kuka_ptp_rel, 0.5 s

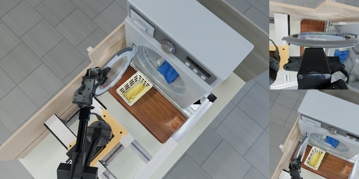R joints 37 -41 36 -4 72 -57, 150 106 306, 31 16 -94, 94 6 32, 0. Camera 55 -136 1061, 18 17 -97, 69 -72 0

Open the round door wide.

PTP_REL {A1 6.87, A2 4.10, A3 -2.03, A4 -0.85, A5 -1.80, A6 5.14}
